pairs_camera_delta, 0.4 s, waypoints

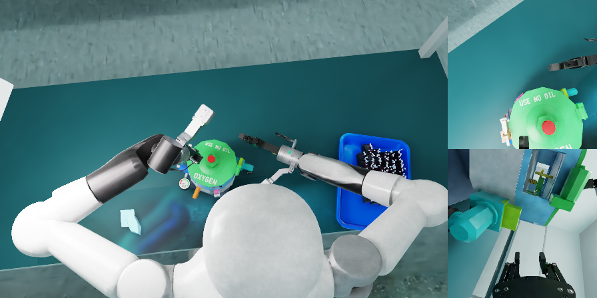R 73 -40 1198, -88 -38 28, -24 -16 -96, 34. L -93 10 1101, 23 -3 97, 81 56 -17, 0. Camera 1260, -1 -36 -93

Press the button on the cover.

R: position x=+0 y=+0 z=+0 grip=+1 | L: position x=+29 y=+2 z=-11 rotation rx=-10.3 ry=-4.0 rz=+13.1
